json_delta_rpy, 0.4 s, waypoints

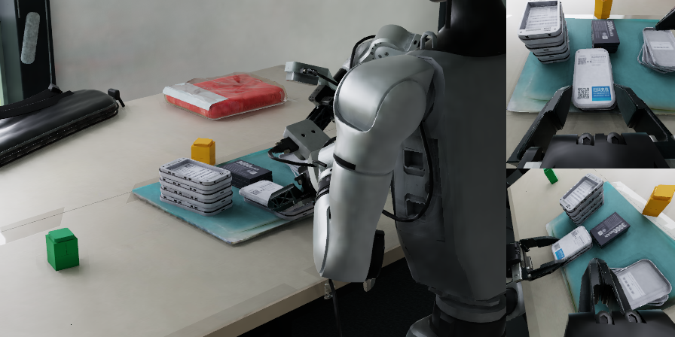R 333 -55 73, 14 72 -68, 86 -43 -28, 0. L 263 28 28, 82 2 -58, 4 -100 3, 59. Camera -626 849 550, 71 -60 -37, -65 -76 0

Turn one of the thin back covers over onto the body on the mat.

{"right": {"position": {"x": -0.1, "y": 0.0, "z": 0.0}, "rotation": {"roll": -0.1, "pitch": -0.1, "yaw": 0.3}}, "left": {"position": {"x": -5.4, "y": -2.9, "z": -1.7}, "rotation": {"roll": -0.7, "pitch": 0.0, "yaw": -0.7}, "grip": 0.59}}
